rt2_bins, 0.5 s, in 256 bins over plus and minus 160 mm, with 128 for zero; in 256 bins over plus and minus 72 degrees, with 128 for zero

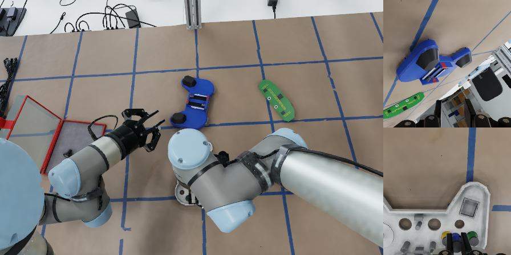R 337 22 66, 0 2 -100, -100 -2 0, 13. L 524 117 133, 69 -57 -45, 72 49 48, 29. Camera 171 -12 823, 42 4 -91, -3 -100 -6

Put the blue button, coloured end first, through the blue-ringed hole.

0 128 129 129 128 128 128 254 128 128 128 128 128 128 168
